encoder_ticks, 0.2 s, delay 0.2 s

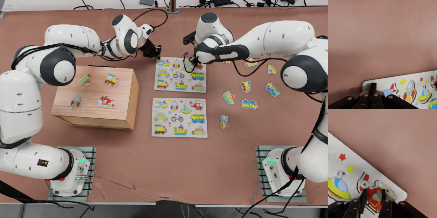R joints 21 45 14 -92 -15 135 8, 572 -143 19, -1 0 -100, 55 -84 0, 29. L joints -11 52 -23 -90 -20 151 -6, 615 88 20, -1 -50 -86, -1 -86 50, 0. Camera -52 39 1041, 31 2 -95, 0 -100 -2
2289,2565,2211,1005,1882,3583,2142,29,1927,2645,1789,1022,1819,3766,1974,0

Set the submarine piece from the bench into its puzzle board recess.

2218,2459,2235,913,1897,3567,2021,29,1920,2663,1795,1032,1823,3773,1974,0
